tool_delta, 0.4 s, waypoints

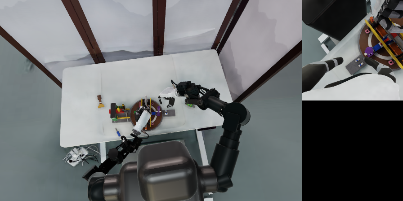R 62 1041 372, -10 86 -50, -81 22 55, 37, tips -31 127 185, -37 178 193, -34 130 137, -57 133 135, -75 133 133. L -77 1090 377, -29 45 85, 92 -12 38, 27, tips 47 129 182, 54 171 190, 48 129 136, 70 130 131, 89 132 128. Camera 1244, -1 93 36, 100 2 0

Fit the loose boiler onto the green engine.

R493488484490504512506t500500500i500500500 L500500500500500500504t500501500i500500500r500500500
